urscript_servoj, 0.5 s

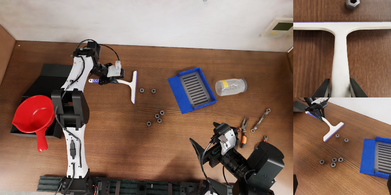R joints -21 34 53 -61 -48 -34, 190 -187 299, 73 50 -45, 57 -82 1, 95. L joints 0 144 127 -72 33 90, 490 168 64, 2 -54 -84, -100 -2 -1, 21. Camera 59 0 901, 38 1 -92, 5 -100 1
servoj([-0.3695, 0.5872, 0.9232, -1.0672, -0.8314, -0.5892]) # right
rq_move(0) # right
servoj([0.0069, 2.5184, 2.2211, -1.2593, 0.5721, 1.5629]) # left
rq_move(199) # left

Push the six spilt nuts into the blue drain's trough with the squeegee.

servoj([0.0040, 2.5035, 2.2000, -1.2450, 0.5469, 1.5522]) # left
rq_move(255) # left
